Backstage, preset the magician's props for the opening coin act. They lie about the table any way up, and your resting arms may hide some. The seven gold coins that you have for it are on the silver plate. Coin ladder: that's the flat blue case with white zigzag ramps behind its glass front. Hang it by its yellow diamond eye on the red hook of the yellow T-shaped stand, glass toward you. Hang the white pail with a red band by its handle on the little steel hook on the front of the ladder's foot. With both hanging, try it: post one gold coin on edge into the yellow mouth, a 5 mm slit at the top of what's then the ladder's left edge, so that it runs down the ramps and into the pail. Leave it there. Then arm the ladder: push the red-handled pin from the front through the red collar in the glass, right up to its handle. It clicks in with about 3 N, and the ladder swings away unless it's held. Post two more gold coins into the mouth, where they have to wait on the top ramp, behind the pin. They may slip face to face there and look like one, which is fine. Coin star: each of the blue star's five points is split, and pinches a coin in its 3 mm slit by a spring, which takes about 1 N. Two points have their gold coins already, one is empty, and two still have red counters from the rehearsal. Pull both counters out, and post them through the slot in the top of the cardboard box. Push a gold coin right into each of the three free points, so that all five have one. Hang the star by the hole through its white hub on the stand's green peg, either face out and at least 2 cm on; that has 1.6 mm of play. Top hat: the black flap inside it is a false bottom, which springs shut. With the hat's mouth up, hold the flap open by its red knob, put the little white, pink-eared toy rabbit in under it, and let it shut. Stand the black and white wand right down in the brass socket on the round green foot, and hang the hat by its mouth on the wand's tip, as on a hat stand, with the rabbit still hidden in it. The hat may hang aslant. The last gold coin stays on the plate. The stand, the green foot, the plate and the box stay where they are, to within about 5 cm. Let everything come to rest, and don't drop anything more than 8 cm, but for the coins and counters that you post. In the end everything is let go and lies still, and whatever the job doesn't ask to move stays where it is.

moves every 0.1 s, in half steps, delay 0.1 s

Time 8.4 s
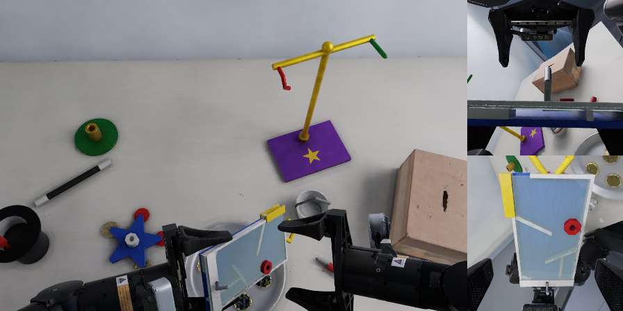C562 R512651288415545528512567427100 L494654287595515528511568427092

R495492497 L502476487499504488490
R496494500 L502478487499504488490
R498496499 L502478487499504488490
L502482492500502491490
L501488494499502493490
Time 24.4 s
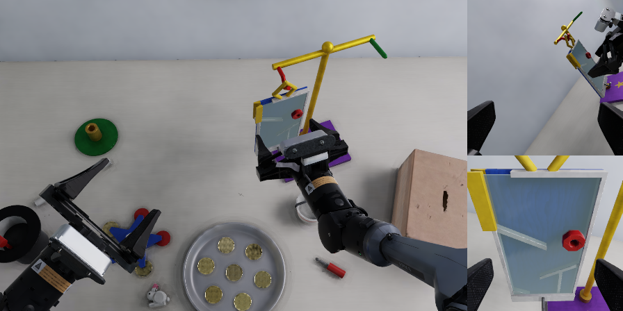C562 R519670350470528591595501531099 L457638312558502581560566455100

R554588422459526498493
R555616411447528494500
R555626402444528492500
R547614405448522492500
R539598412455516491500
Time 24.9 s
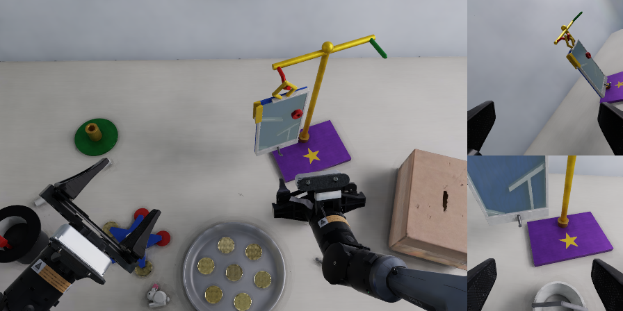C562 R531691332490558581599502510093 L457638312558502581560566455100

R526570435468510493500
R516550450476506495500
R505528471486502497500
R501516485491500500500
R497510492
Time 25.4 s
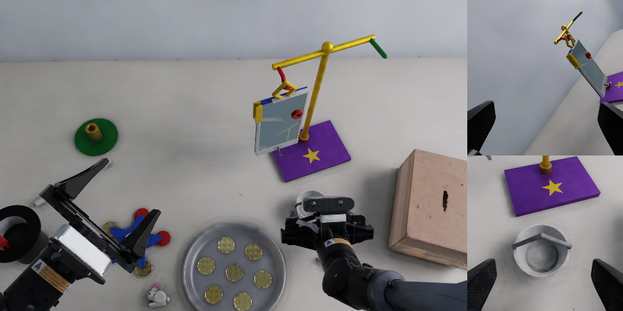C562 R535700323497569572600499504093 L457638312558502581560566455100

R496508494
R496508494
R496508494
R498506495
R499504497
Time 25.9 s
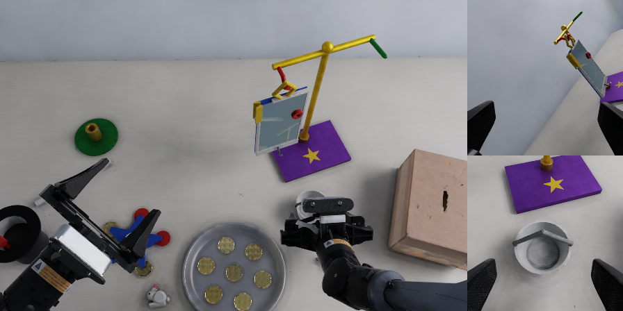C562 R534701322496570571600500505093 L457638312558502581560566455100

hold
hold
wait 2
R499504506
R499508511
R497516523
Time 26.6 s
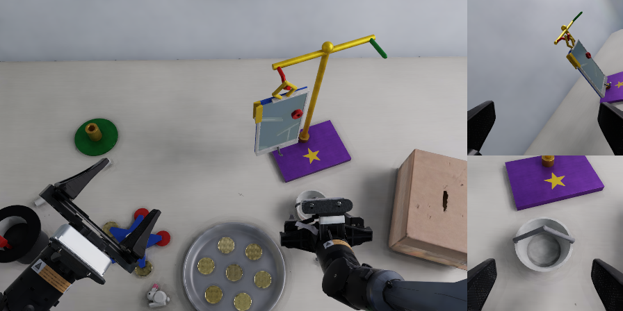C562 R535702322497571570600499506093 L457638312558502581560566455100

R496522536
R494526544
R492528547504500504500
R493522541504500504500
R494514535507500504500
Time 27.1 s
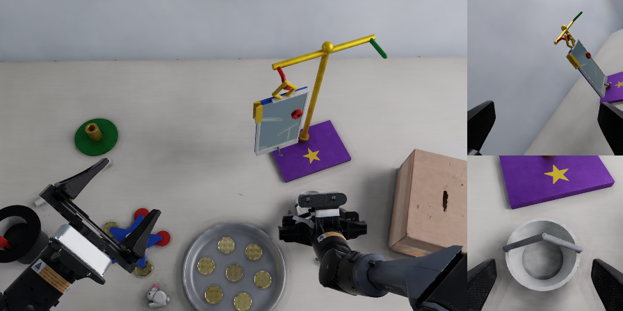C562 R534710328496572569600499507093 L457638312558502581560566455100

R495502529507502504500
R497496525507502504500
R497492519505502503500
R498490517505502503500
R497490514506502501500
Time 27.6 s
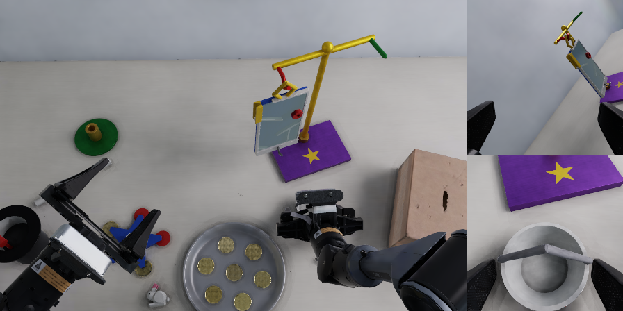C562 R534711330496572569600499507093 L457638312558502581560566455100

R498490513506502501500
R498490513506502501500
R498488513505502503500
R499490511
R499494506
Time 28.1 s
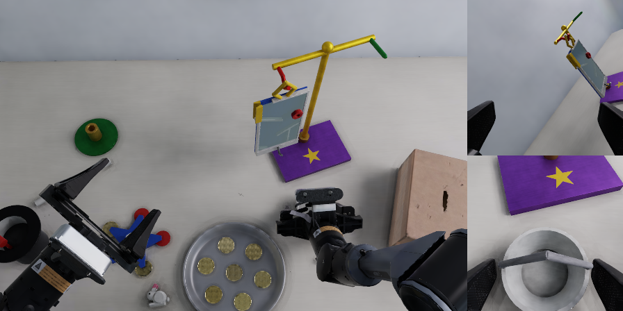C562 R534711331496571570600499507093 L457638312558502581560566455100

R500496504
R501496503
hold
hold
hold
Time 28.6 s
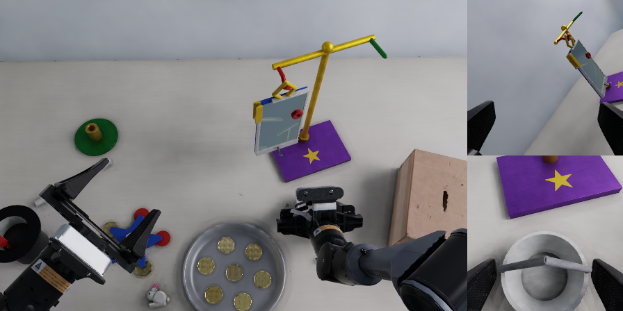C562 R534710331496571571600500506093 L457638312558502581560566455100

R500500500500500500461
R500500500500500500461
R500500500500500500477
R500500500500500500485
R500500500500500500485
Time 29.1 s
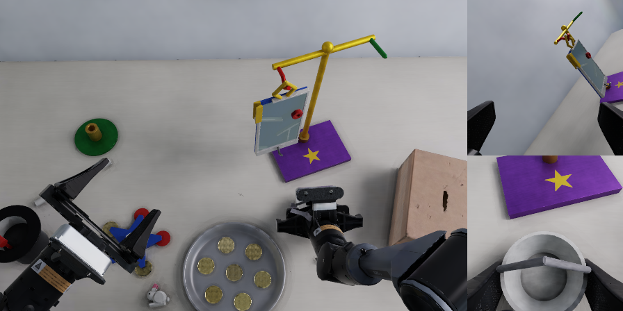C562 R534710331496570571600500506070 L457638312558502581560566455100

R500500500500500500485
R500490500
R500482500
R496466504500498500490
R489456508500494500490
R465452525500482500490
R446454538501472503490
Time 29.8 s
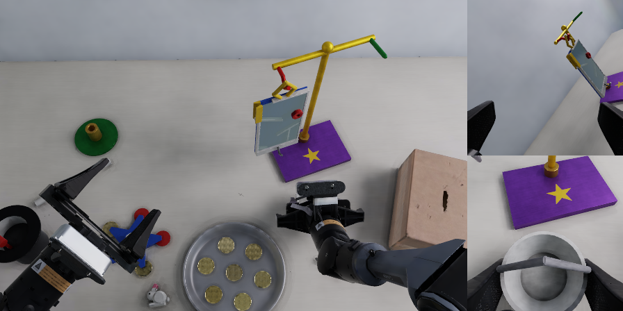C562 R531702335492569572599501510070 L457638312558502581560566455100

R437472547500462500490
R436490549499458497490
R451504536496464494490
R467516522494472495490
R483516507493484496490
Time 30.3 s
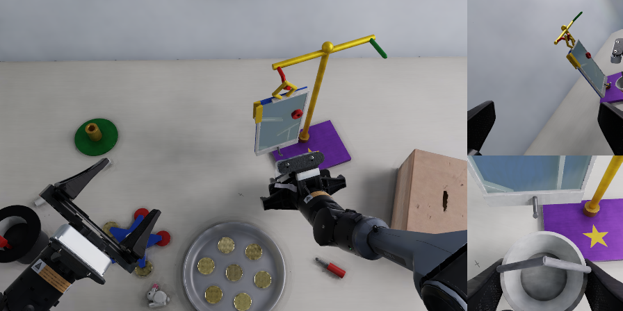C562 R521699343477569569595500532070 L457638312558502581560566455100

R491514500495492497490
R495510497
R497508496
R497508496
R497508496
R497506496
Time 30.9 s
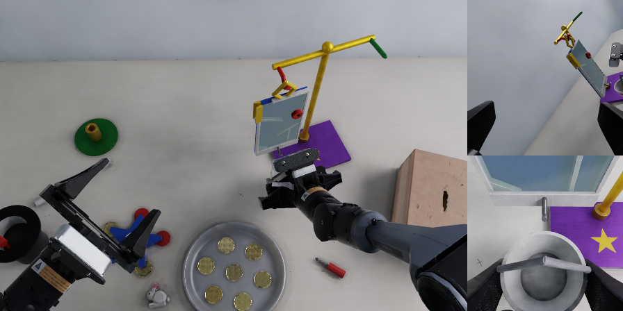C562 R520701344475570567594500535070 L457638312558502581560566455100

R499504497
hold
hold
hold
R497500505
R497498510
